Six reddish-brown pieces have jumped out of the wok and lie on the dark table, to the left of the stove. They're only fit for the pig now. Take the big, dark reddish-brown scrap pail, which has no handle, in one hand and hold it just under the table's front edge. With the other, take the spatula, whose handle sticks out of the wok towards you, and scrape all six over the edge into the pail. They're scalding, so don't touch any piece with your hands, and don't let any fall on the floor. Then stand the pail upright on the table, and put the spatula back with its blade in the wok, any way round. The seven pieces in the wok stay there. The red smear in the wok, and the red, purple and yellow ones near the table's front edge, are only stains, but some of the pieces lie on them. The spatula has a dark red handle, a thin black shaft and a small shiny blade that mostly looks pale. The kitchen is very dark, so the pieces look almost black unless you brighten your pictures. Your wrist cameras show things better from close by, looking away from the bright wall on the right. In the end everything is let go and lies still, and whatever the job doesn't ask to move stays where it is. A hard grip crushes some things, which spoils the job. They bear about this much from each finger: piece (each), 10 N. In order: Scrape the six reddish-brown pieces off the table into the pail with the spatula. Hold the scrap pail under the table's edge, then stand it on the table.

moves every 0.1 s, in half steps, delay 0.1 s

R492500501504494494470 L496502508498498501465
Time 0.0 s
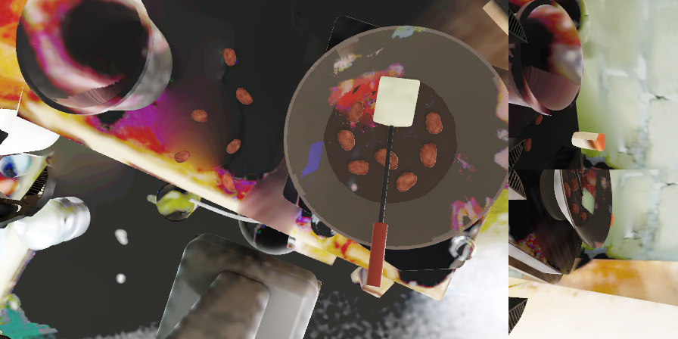C599 R573643194494529596600500507095e514667102 L391641255555525579582502443095e356665137

R482500504508488488470 L494502517498498501465
R470504507515480482475 L491500527496496500469
R460504508520472473489e475498473 L487504533494494500483e470496541
R455508510523470470500e486494467 L484500542496494500500e465494549
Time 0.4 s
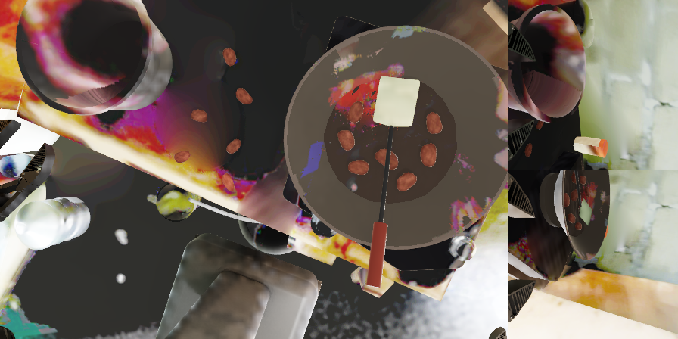C599 R568642196486521597597486518066e510668101 L390642259553528580583500445062e354666142

R456512508520468469500 L477506547492492501500
R452510509523466470500 L478506555490490502500
R454506513525468469500 L478504562490488502500
R454504513525468469500e535488491 L477502564489486500500
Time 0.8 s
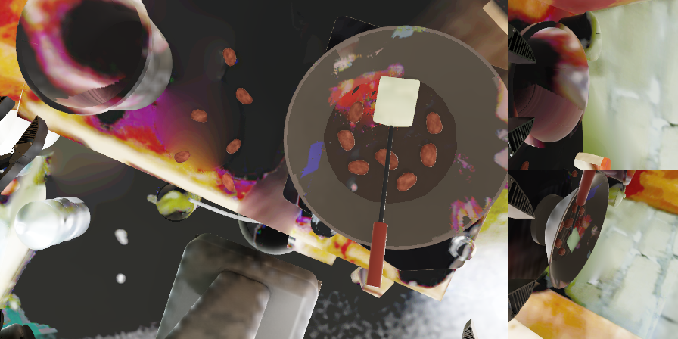C599 R558643197466510593584458535065e510667099 L385644269547534582587498451060e350665155

R454502513524466467500e551482487 L480502565489486500500e492488586
R453512511520466467500 L480504565487486500500e492482586
R452508514522466468500 L473508564485486501500
R452502514524466467500e555486527 L476504562485486499500
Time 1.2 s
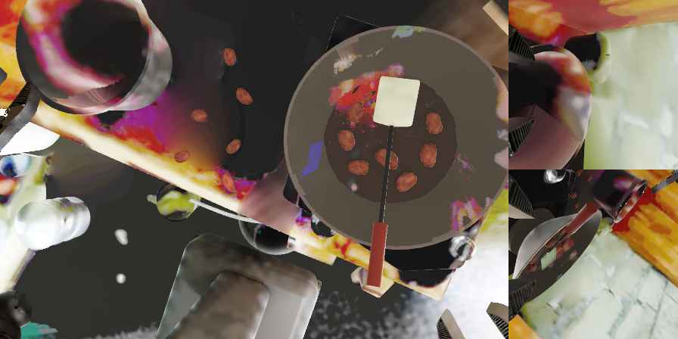C599 R548643199446506584560433543065e518666101 L379646282537542583592494461060e349663172

R454500515525466469500e563478521 L478504562485484499500
R454506513522466468500 L478506555485486501500
R452506514524466467500 L481508548485486501500
R456500512523470470500e555474537 L486508537489488500500
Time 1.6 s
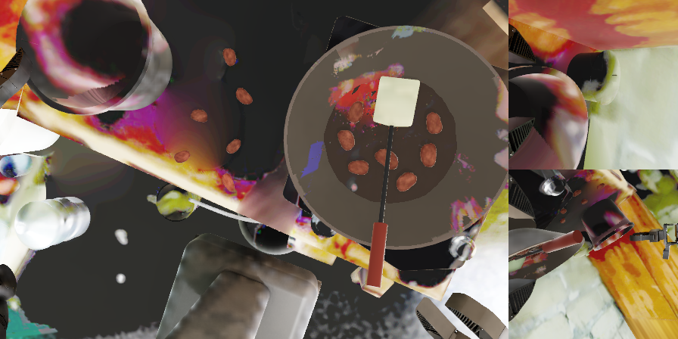C599 R538644201428507569530414541065e528663108 L375647294528551581596491473060e346656186

R460500513520472473500e559468527 L488506530491492499500
R470506507513478478500 L492504520492494501500e486478520
R479504508510486486500 L493502515494494500500
R491500505504494494500e521484505 L495502510
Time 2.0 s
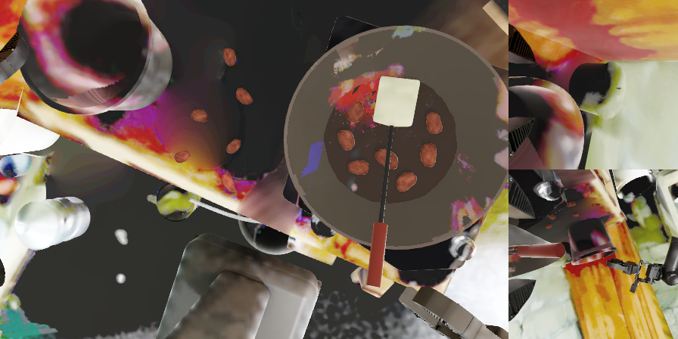C599 R530644203419513557507405532065e536658114 L372648299522557579597490480060e345652192

Re518486496 Le494496500
R499504498 Le492496496
R497504499
hold
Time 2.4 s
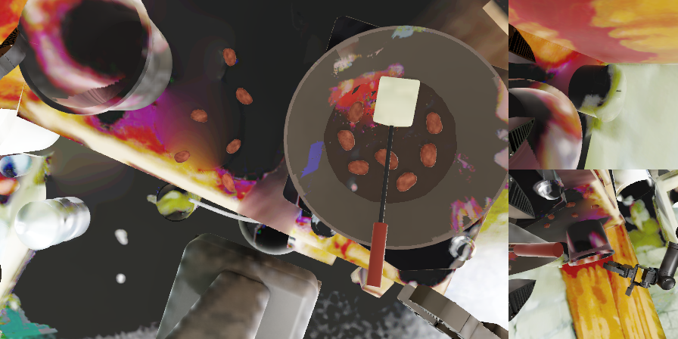C599 R530644203418513555505405531065e539657115 L372648300522557579598489481060e344651193

hold
hold
R486502509 L504514511
R472504517 L508526522501502502500
R460502525502498499500e499500503 L512546521e463486475
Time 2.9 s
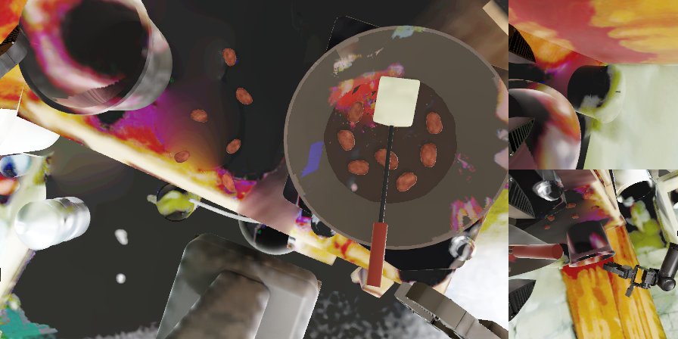C599 R527645205418514555505405531065e538657115 L373651303522557579597490480060e343650192

R455502529e500500504 L510558522e464488473
R462504523 L506560511
R468502518 L505546502
R485498510 L501520502
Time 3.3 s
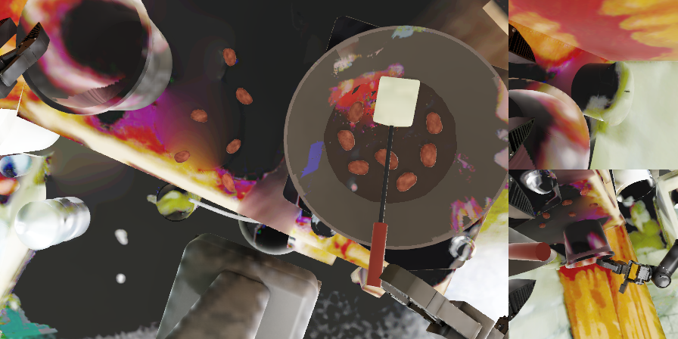C599 R519646210418514555504405531065e536659116 L374660306522557579597490480060e339649188

R495498504 L500508500
hold
hold
hold
R500498500500500500460 L500500500500500500460
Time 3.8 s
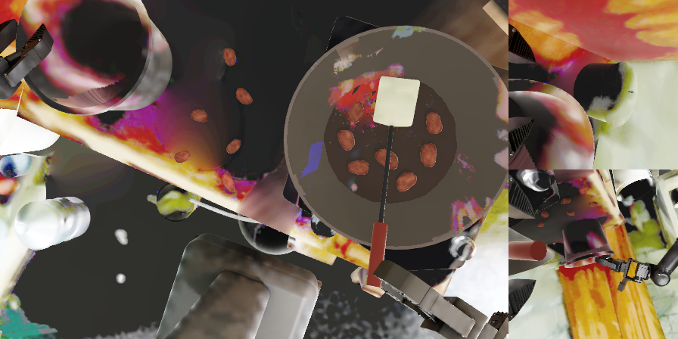C599 R519645210418514555504405531065e535659117 L374661306522557579597490480060e338649188

R500498500500500500460 L500500500500500500460
R500498500500500500460 L500500500500500500460
R500500500500500500463 L500500500500500500466
R500500500500500500474 L500500500500500500478
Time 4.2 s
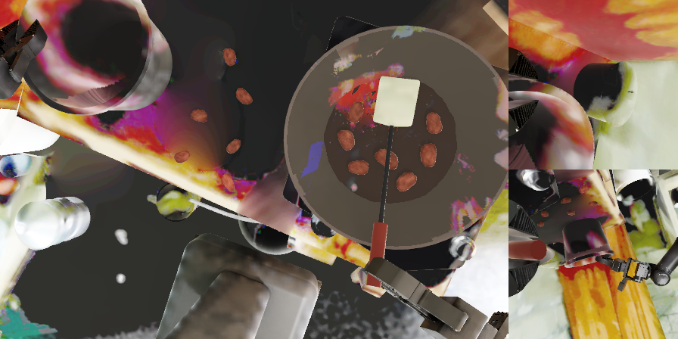C599 R519645211418514555504405530017e535659117 L374661306522557579597490480010e338649188

R500500500500500500484 L500500500500500500490
R500500500500500500484 L500500500500500500490
R500500500500500500484 L500500500500500500490
R500480500 L499486498
